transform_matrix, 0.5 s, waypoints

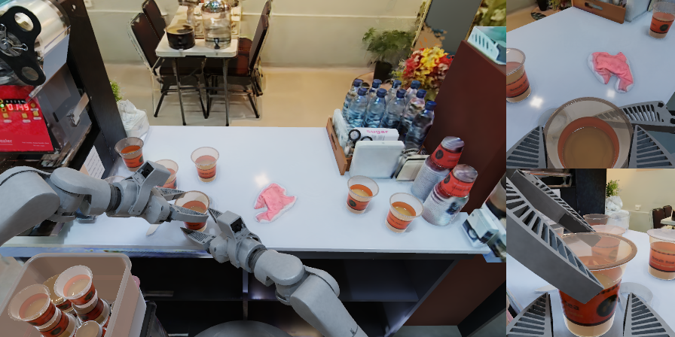R 501 129 73, 67 67 -32, 70 -71 0, 86. L 512 142 128, 49 -54 -68, -75 -67 -1, 98. Camera -41 -8 787, 73 -2 -68, -1 -100 2
right matrix: 0.226 0.705 0.672 0.501 0.224 -0.709 0.668 0.129 0.948 0.000 -0.319 0.073; gripper: 0.086
left matrix: 0.451 -0.746 0.490 0.512 -0.512 -0.666 -0.542 0.142 0.731 -0.006 -0.683 0.128; gripper: 0.098

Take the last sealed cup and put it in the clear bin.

right matrix: 0.226 0.707 0.671 0.467 0.223 -0.708 0.670 0.075 0.948 -0.002 -0.317 0.076; gripper: 0.087
left matrix: 0.455 -0.741 0.493 0.508 -0.509 -0.671 -0.539 0.146 0.731 -0.005 -0.683 0.128; gripper: 0.094
